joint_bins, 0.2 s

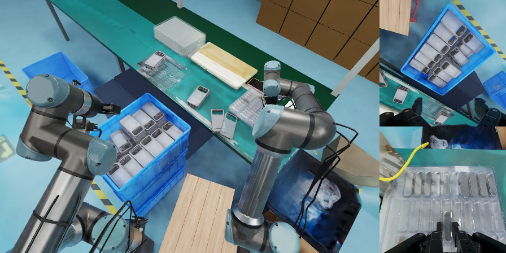R joints 75 -50 75 -105 -107 -60, 673 -426 61, -23 -24 -94, -73 68 0, 20. L joints 71 -127 112 -103 -82 -16, 373 356 420, 48 -2 -88, 2 100 -1, 88. Camera -82 48 1039, 55 0 -84, 3 -100 3

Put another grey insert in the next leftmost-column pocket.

128 128 128 128 128 128 61 128 128 128 128 128 128 255
